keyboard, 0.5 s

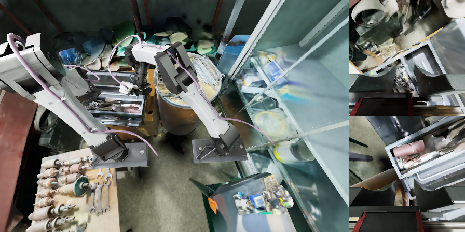R -171 591 380, -26 82 -51, -90 -1 43, 48. L -466 609 380, -65 66 38, 51 1 86, 55. Camera 753, 2 91 41, 100 -2 0

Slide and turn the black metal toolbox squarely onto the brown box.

R> f10 s5 L> a2 f9 w2 x1
